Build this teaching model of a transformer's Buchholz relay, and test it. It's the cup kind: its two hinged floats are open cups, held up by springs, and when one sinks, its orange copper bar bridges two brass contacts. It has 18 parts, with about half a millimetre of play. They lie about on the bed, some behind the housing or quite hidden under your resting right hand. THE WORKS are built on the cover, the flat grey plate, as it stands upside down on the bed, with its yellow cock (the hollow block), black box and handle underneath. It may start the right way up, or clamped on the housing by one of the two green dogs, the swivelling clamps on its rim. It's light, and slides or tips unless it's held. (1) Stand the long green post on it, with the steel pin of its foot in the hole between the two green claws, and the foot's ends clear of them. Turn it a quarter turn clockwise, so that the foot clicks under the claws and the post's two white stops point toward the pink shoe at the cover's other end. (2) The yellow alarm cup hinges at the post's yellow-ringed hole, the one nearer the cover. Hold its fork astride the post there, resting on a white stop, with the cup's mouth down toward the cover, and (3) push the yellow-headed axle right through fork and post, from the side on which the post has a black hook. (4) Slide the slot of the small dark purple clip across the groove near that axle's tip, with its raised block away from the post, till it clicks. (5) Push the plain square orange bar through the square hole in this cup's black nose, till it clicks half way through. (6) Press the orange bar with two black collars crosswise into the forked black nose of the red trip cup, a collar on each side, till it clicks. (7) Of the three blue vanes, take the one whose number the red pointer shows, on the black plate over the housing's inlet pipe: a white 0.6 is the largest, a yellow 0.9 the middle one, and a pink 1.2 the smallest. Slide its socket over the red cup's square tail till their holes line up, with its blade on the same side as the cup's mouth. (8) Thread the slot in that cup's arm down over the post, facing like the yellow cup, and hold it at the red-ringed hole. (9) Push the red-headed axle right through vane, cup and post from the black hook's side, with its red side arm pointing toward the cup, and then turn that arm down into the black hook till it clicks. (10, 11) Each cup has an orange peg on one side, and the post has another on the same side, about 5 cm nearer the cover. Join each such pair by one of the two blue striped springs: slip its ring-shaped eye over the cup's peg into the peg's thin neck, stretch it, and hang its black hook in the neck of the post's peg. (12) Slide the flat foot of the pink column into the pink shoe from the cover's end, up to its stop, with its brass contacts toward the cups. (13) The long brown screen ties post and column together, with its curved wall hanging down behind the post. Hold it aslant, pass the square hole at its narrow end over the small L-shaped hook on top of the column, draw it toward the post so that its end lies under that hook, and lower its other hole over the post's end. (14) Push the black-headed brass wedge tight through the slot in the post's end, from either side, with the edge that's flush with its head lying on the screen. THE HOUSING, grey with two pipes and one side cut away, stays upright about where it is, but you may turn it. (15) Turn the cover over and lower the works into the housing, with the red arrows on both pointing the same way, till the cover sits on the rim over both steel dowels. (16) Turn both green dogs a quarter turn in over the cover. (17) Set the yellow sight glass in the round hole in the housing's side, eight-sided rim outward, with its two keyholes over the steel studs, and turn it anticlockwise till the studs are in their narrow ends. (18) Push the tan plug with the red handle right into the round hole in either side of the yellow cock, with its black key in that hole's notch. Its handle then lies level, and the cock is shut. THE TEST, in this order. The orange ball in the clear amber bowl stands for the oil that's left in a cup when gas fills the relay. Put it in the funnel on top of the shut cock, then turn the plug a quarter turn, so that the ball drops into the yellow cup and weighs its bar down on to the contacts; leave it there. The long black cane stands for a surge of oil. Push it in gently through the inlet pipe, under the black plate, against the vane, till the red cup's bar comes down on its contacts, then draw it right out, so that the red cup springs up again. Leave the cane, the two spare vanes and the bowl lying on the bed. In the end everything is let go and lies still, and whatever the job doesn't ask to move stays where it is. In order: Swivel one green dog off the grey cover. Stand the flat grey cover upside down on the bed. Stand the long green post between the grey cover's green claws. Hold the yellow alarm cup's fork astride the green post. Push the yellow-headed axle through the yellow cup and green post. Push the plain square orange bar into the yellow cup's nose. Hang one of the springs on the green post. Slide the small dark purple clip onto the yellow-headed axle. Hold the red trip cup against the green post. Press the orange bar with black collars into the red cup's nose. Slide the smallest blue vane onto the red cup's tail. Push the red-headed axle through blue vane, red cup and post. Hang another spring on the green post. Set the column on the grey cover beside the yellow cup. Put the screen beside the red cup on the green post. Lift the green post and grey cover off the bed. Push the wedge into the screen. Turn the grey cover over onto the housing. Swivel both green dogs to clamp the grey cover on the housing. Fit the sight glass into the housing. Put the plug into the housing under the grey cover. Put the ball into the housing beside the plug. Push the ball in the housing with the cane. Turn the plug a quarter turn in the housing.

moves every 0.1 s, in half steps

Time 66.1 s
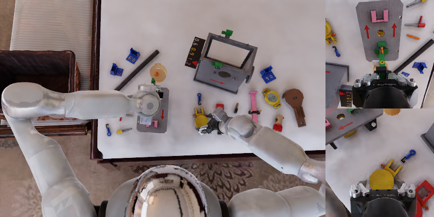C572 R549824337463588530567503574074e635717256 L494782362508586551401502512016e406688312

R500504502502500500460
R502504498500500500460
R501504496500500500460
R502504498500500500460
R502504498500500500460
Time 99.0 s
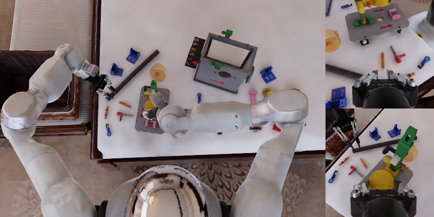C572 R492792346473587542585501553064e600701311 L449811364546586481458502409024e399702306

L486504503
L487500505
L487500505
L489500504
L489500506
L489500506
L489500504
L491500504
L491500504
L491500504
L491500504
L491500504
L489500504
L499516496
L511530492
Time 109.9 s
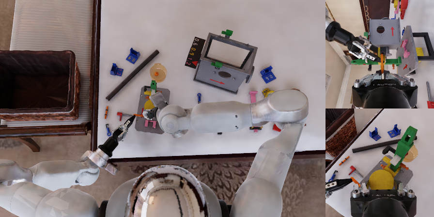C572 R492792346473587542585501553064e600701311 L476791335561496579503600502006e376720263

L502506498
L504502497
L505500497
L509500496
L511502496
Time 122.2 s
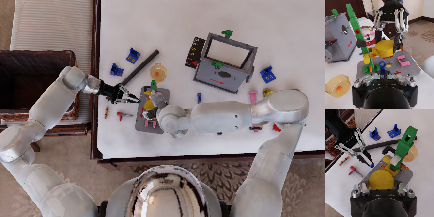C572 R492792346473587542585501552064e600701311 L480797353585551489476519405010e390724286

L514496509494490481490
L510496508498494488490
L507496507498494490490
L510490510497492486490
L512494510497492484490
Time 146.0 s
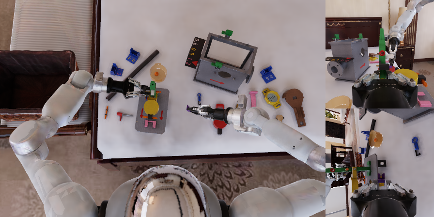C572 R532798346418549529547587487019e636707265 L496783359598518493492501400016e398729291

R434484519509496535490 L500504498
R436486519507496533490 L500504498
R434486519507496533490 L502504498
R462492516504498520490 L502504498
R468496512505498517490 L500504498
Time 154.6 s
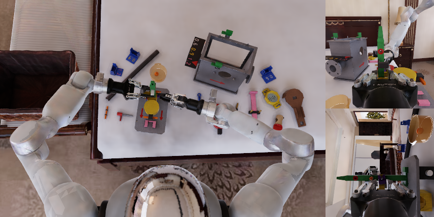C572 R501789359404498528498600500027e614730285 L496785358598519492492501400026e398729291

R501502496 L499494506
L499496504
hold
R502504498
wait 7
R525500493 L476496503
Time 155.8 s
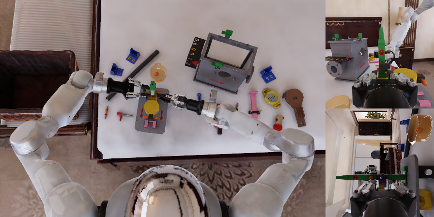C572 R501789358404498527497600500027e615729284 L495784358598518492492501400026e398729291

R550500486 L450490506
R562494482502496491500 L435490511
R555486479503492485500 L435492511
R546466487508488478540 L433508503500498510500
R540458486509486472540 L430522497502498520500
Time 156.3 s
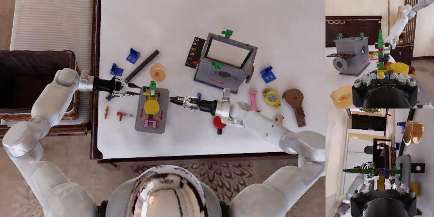C572 R515787353403510521511599503046e624720280 L480783359597523493492501400026e394726289

R522464496507490484540 L456514496501500514500
R519470494507490484523 L464520491501500516540
R524480485508488478511 L452534485501500526540
R526470495509492482500 L451528487501500524540
R525476493508490480500e518446498 L455526489502502522521
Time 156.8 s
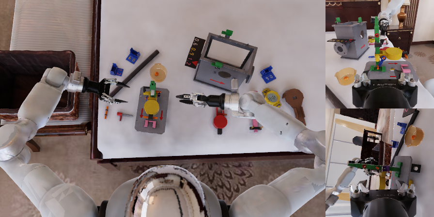C572 R521781351404525514527596510078e630708277 L468790357591541493492502400070e387719286

R530484486509488474500e518440498 L450536485503502526510
R527482493510490480500 L453528489502500522500
R525482491508490480500 L453526487502500522500
R532490486509490476500 L446534484502500528500
R527484493511492482500 L455528487500500522500
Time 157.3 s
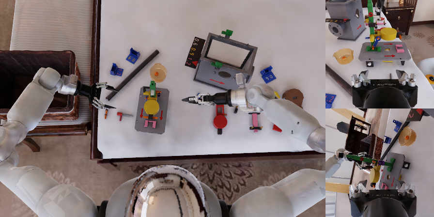C572 R529779348410544508544587521078e634698275 L454798354580560494492502400076e382713282

R527490491510492480500e511458492 L457526488502502522500
R532496488511490475500e510452490 L446536486503502526500
R527490493510492480500 L453526489502500522500
R529494490510494480500 L455528487500500522500
R536500485511492475500 L448534486501500526500
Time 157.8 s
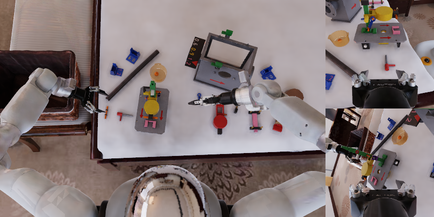C572 R537779345420560506559575531078e637690271 L442806352565576495491502400076e379709279

R528498488508494480500 L455528489502500522500
R529500490511494482500e506468487 L455528487502500522500
R536508485514492477500e507464482 L446534484503500528500
R532504488512494479500 L455528487502500522500
R536508487514494479500 L484512491500502508500
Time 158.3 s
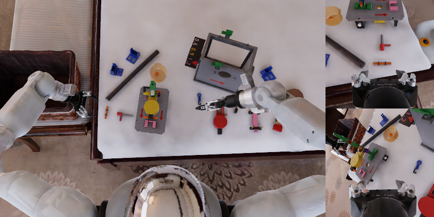C572 R546781342433574509570558541078e639684266 L430812349550587497490502401076e376706276

R549520480517492472500 L498504498
R555530477519494470500
R550534476519494472500
R531522482511496484500e506488478
R529526482512496487500e504490481
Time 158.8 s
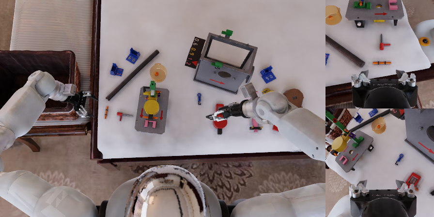C572 R558788337450585518578535552078e641683257 L430813349549587497490502401076e376706276

R542536488517496482500
R541540480513498483500
R535544481513498485500
R537554480516498487500
R536556475512500487500
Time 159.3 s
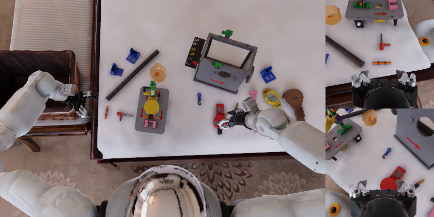C572 R569800334463588529581515557078e642683251 L430813349549587497490502401076e376706276

R522538479505500493500
R514530487505500495500
R517530493507500495500
R518534488505500495500
R515528491
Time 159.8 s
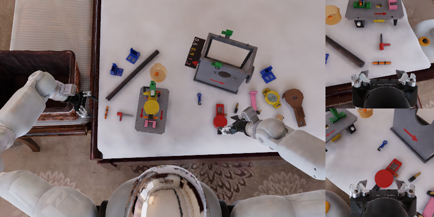C572 R574807332467588534581508558078e643684250 L430813349549587497490502401076e376706276

R511522494504500497500
R507516496
R505514495
R505514497504500497500
R505514497
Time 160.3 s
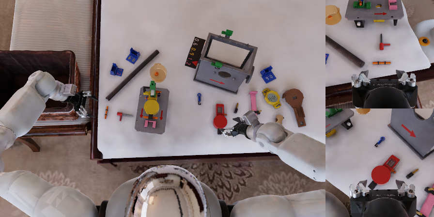C572 R576811331469588537581505558078e643685251 L430813349549587497490502401076e376706276

R503514493
R500508498
R498504500
R496500503
hold
R496500501
R496500501
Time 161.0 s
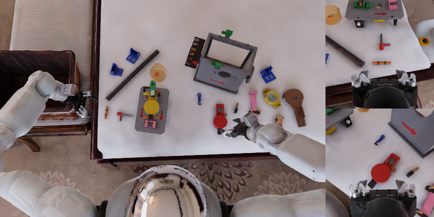C572 R577813330469588537581504558078e642685252 L430813349549587497490502401076e376706276

hold
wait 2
R490516512502500500500 L518514497
R482530522 L532526496
R487526515 L529524492
R492524512 L521520494
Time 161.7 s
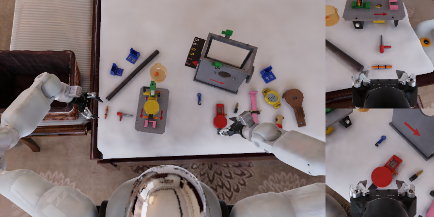C572 R574817334469587537581504558078e641687259 L435816349549587497489502401076e378708278

R493522514 L516520497
R491522514 L519522494
R496512509 L509514496
R498510509 L505514497
R498510509 L504514499
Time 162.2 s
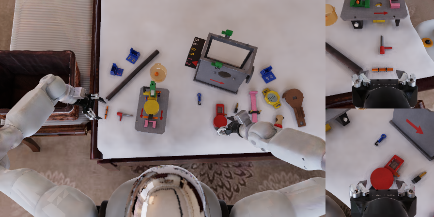C572 R572821335469588537581504558078e639688264 L438820348549587497489502401076e379709279

R496512509 L507516496
R496510509 L505514497
R496510509 L505516497
R498512509 L505516497
R499508506500500498460 L504510497500498500460
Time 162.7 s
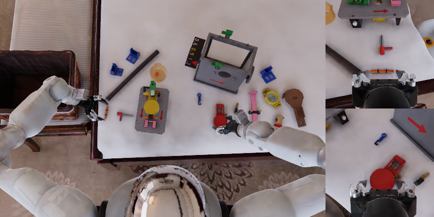C572 R571824337469588537581504558078e638690268 L440823348549587497489502401076e380711280

R501502504500500498460 L500504498500498500460
R500500500500500500460 L500502498500498500460
R500502498500500500460 L500502498500500500460
R500502498500500500460 L500502498500500500460
R502502498500500500460 L498502498500500500460
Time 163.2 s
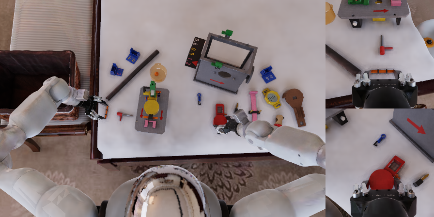C572 R571824338469587538581503558064e638690268 L440823348549587497490503401061e379711279

hold
hold
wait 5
R502472498 L498470498
R501444496 L498440498
R480426510501508504490 L519424504511498492490
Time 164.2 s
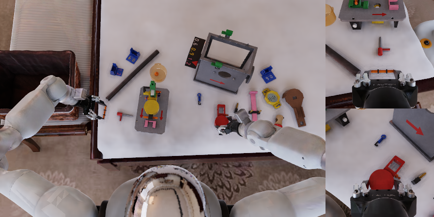C572 R572819336470588536582504557064e639688264 L439817347550587498491503400061e377708277

R460424522504516509490 L537428503519498484490
R446432525505518513490 L553444488520498480490
R443444521505520515490 L566454485522496479490
R451456518504518511490 L562466484517496482490
R452460516504516511490e500512498 L560466482513496483490
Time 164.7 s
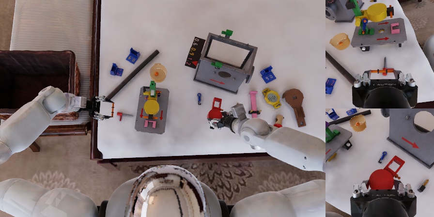C572 R561806340469584544590512542064e640687262 L451805346562577515497521402061e371704266

R448458516503518514490e498514502 L563462488515494481490
R448456516503520514490 L568458484517496480490e491504465
R448456516504518511490 L568458484515494481490e492504469
R444456517505516513490 L569454486515492481490
R446458515503518514490 L568454484515492481490
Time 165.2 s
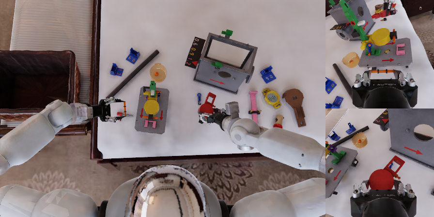C572 R550797344468580551594521525064e639689264 L467796344571563530509535407061e369704259

R463472511502510508490 L546468487508496488490
R461470510504510507490 L546468487508496488490
R460464514504516509490 L552458494511490486490
R445456513503516514490 L564452485513490481490
R463470509502510510490 L544468487508496488490
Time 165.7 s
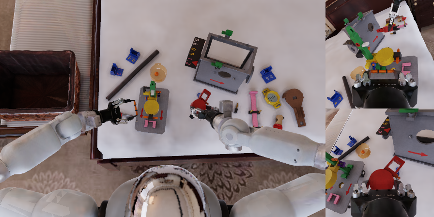C572 R541789347469577556595529513064e637691270 L479787342576551541520542411061e369704256

R463470511502510508490e491516516 L544468487506496489490
R458464512502518510490e487522525 L552456494511490484490
R444454515505518513490 L565450487513488481490
R460472506502508510490 L544470485506494489490
R453464511502514512490 L554460485507490484490e505526495
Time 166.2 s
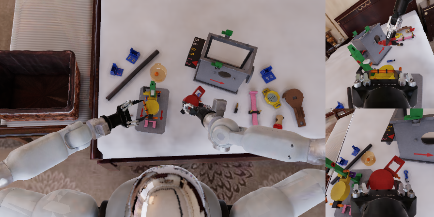C572 R533783349471574561593536501064e634694276 L489778341577538552533546418061e369706256

R441448520503526516490 L570440494514482477490e512544498
R434448515505518515490 L576448481510486478490
R453466507504510509490 L554468485505492485490
R473480505501508506490 L535480493504494491490
R476480505501506506490 L528484497503496493490
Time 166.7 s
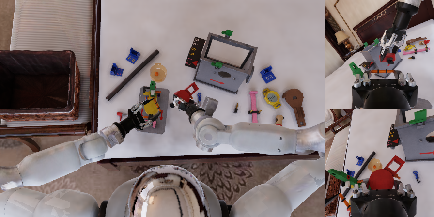C572 R524775352474570566589544488064e628698285 L502770339575524562548547425061e372714257

R483482505501506504490 L524486495501496494490
R484484503501504504490 L518488498503496495490
R482484503501504504490e491514508 L520488496503498495490
R486486503e491514508 L518490497501498496490
R484486503501504504490 L518488497501498496490
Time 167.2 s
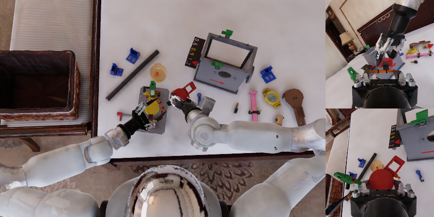C572 R521773353475570567587546484064e626700288 L505768339573520565552546428061e373718258

R489486504 L516490497501498496490
R490490502 L510494498
R494492501 L506496499
R496494503 L502496500
R496494503 L502496500
R496494503 L502496500
R496494503 L502496500
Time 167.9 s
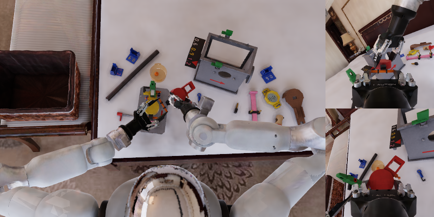C572 R520772353475570567587547484064e625700289 L507767339573519566553545428061e374719258

R498494502 L502496500
R498494502 L502496502
R500496502
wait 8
L504500501
L509502504
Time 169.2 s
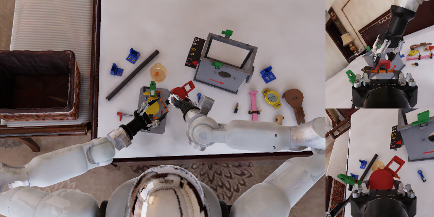C572 R519771353475569568587547484064e625700289 L507767339573519566553545428061e374719258

L512502508
L510504508500498498490
L508504509
L508506509
L505506505
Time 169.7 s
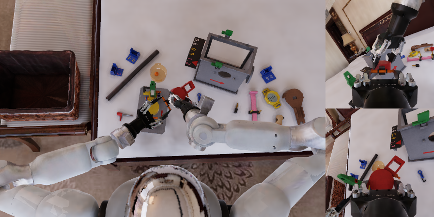C572 R519771353475569568587547484064e625700289 L510767341573518566554545428061e376722260

hold
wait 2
L498502502
L496502503
L501502506
L505502507
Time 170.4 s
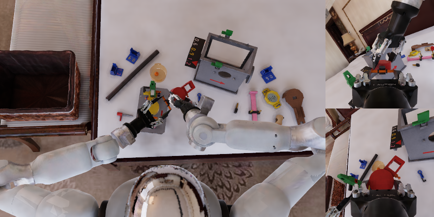C572 R519771353475569568587547484064e625700289 L511768342573518566554545429061e377723261

L507502507
L506504509
L508504509
L508506511
R493498495 L508504511
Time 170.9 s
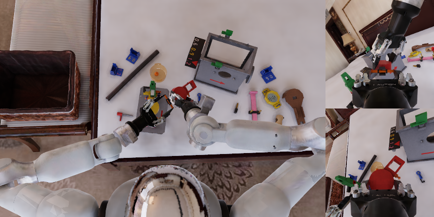C572 R521772354477569568587546482064e625700289 L513768343573518566554545428061e378725262

R491498494 L508504511
R486498493 L508506511
R484498489 L508506511
R491500494 L504504507
R488498492 L501504504
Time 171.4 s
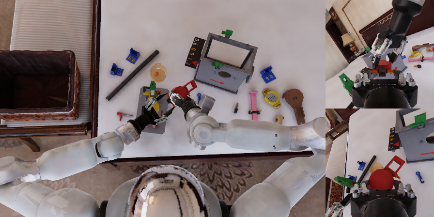C572 R521772355477569568587546482064e625700289 L514768345573518566554545429061e379726264

R486498491 L500504502
R486498491 L500502502
R486498491 L500502502
R486498491 L500502502
R486498491 L500502502
R486498491 L500502502
R486498491 L500502502
R486498491 L500502502
R486498491 L500502502
R486498491 L500502502
R486498491 L500502502
R486498491 L496502501
R486498491 L493502497
R486498491 L491500496
R488498492 L491500494
R491500494 L493502497
R495500497 L496504499
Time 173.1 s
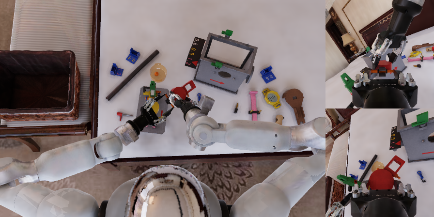C572 R520771354476569568587547483064e625700289 L513768344573518566554545429061e378725263

R497502496 L498504500
R497502496 L498504500
R497500496 L498504500
R497500496 L498504500
R497500496 L498504500
R497500496
R498500498 L498504500
R498500498
R497500496
R497500496
R498500498 L498504500
R498500498 L498504500498500500514
R497500496 L498504500498500500512
R498500498 L498502500500500500510
R507504505
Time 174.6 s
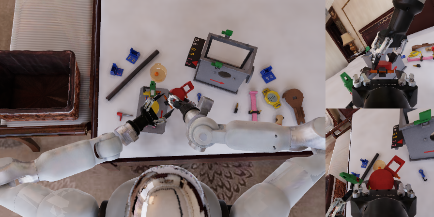C572 R518771352474569567587548485064e625700289 L513768344573518566554544428072e378725263

R509504506
R509504506
R509504506
R509504506
R509504506
R509504506
R507502505
R505502503
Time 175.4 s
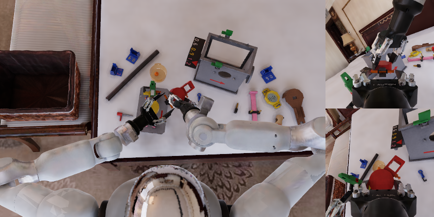C572 R519771353475569568587547484064e625700289 L513768344573518566554545428072e378725262

R504500501
R504500501
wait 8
L483496487
L469494476
L463492467
L465490466
